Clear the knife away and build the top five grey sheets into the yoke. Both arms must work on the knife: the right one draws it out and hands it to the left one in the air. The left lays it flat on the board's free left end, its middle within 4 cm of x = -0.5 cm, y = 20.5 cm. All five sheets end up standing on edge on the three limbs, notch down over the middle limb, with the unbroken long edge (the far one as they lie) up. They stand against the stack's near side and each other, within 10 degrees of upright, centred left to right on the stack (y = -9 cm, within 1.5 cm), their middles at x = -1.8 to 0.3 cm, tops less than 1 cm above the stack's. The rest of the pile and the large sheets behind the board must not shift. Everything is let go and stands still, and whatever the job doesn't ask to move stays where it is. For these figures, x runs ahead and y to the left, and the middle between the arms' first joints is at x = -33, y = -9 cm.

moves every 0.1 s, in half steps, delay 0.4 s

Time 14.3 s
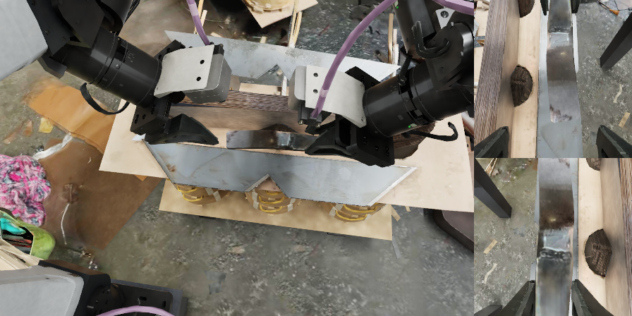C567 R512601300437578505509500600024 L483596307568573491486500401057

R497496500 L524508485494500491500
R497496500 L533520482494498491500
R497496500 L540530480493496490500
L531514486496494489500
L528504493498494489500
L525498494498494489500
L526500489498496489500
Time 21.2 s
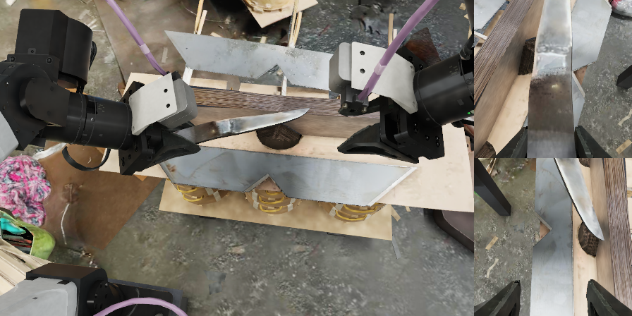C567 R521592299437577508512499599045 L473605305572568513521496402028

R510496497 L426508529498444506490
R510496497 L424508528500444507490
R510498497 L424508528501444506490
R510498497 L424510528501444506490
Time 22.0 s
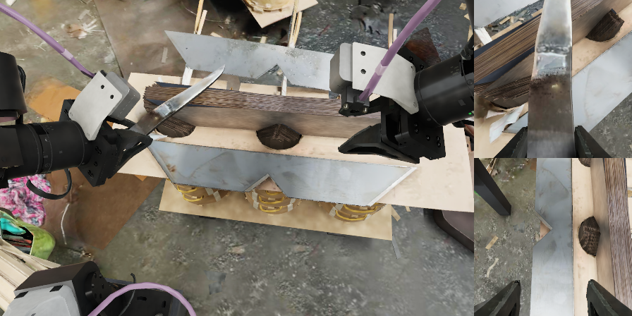C567 R521592299437577508511499599045 L451608309552571547571494429028

R509498502 L433514530503438510490
R507500500 L432534531504448508490
R506502499 L429550532504456508490
R504502501 L433556533504466508490
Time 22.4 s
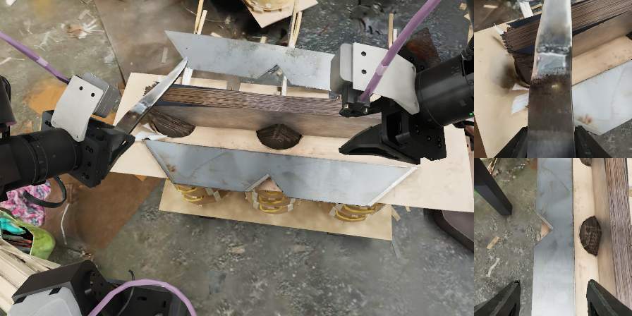C567 R521592299437578507512500599045 L442610310538574556586494449028

R504502501 L442558534507470510490
R504500501 L455552534509476512490
L462560521504476511490
R504500501 L466544522507478510490
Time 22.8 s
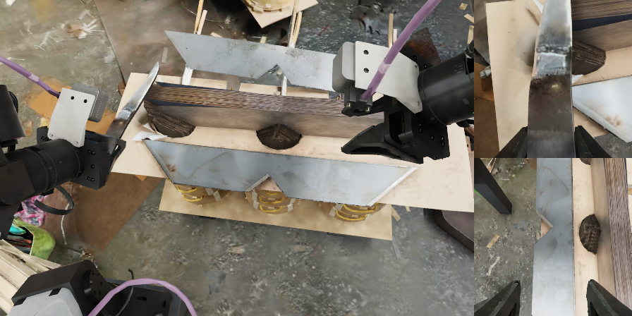C567 R522592299438578507512500599045 L436617311526576560594493468028

R503502502 L468520533513482512490
R503502502 L470508537516486512490
L474506535514490511490
L478506529513492510490
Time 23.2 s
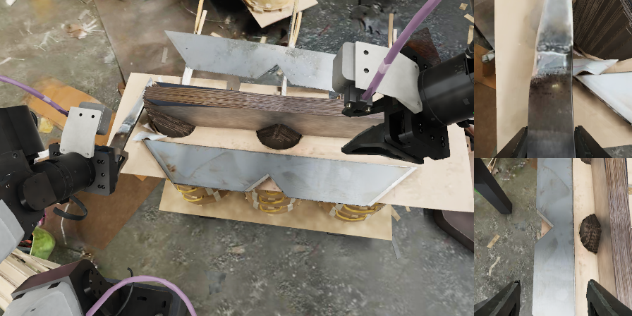C567 R522592299438578507512500599045 L432631310520579559597492478028

L481506526511494508490
L482504524511494508490
L482506524510494510490
L482506521508494509490
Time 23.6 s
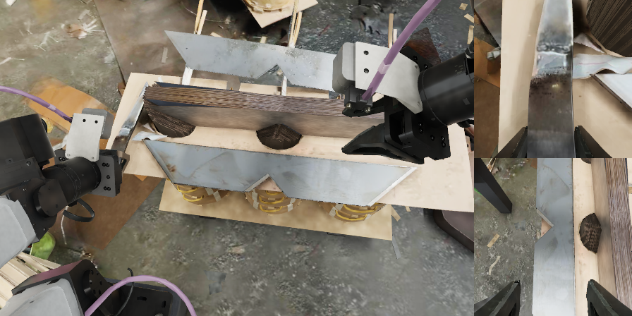C567 R522592299438578507512500599045 L431635312516578561598493482028

L483502520508494509490
L483502512505494506490
L486502509502494507490
L486502509502494507490
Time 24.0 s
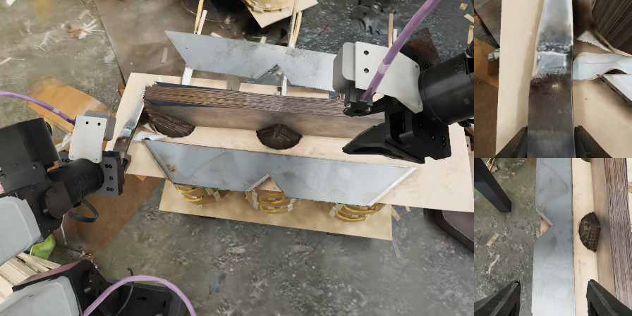C567 R522592299439579507512500599045 L430637313516577562598494483028

L484502508502494507490
L485502506502494507490
L485502506502494507490
L485502506501494506490
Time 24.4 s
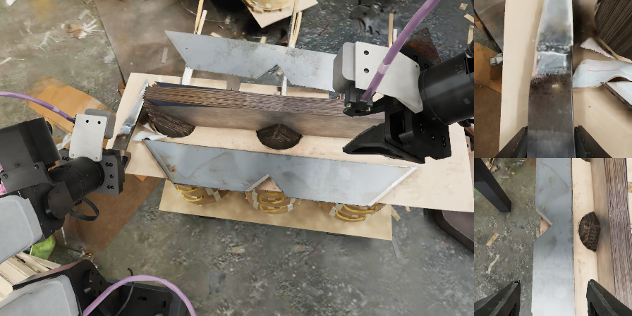C567 R522592299439579507512500599045 L430637314515576564598495482028

L485502506501494506490
L485502506501494506490
L485502506501494506490
L485502506501494506490
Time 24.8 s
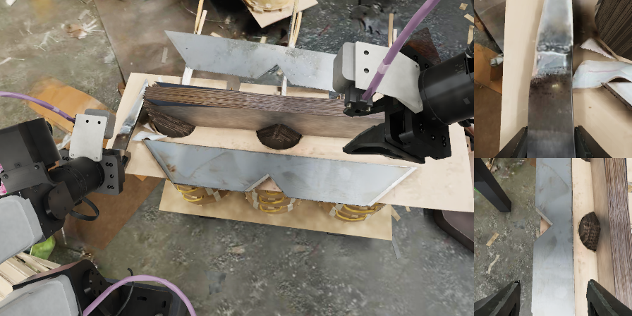C567 R522592299439579507512500599045 L430637314515575564598495482028

L485502506501494506490
L488502506501494506490
L489502504501496506490
L492502501
L494502501
L496502499
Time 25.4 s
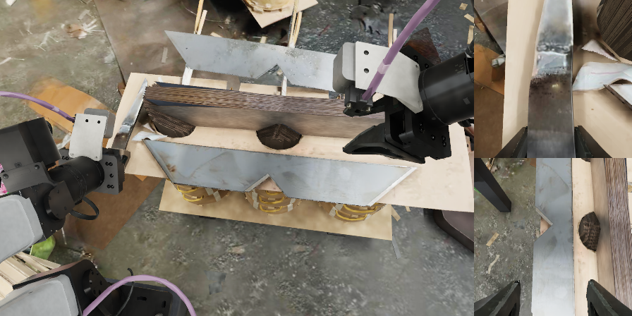C567 R522592299439579507512500599045 L429637314514575564598496483028

hold
hold
L497502500499498502518
L497502500499498502518
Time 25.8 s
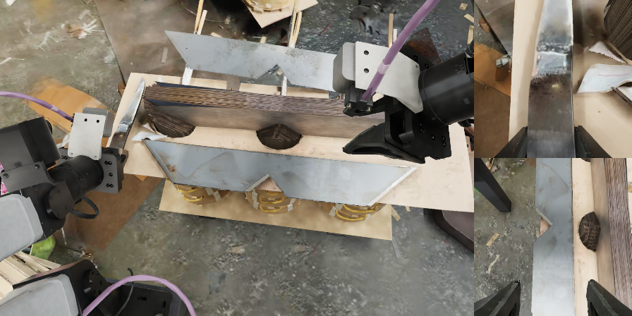C567 R522592299439579507512500599045 L429637315512575565599498484028

L498502499499498502517
hold
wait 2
L499464494
L499426492
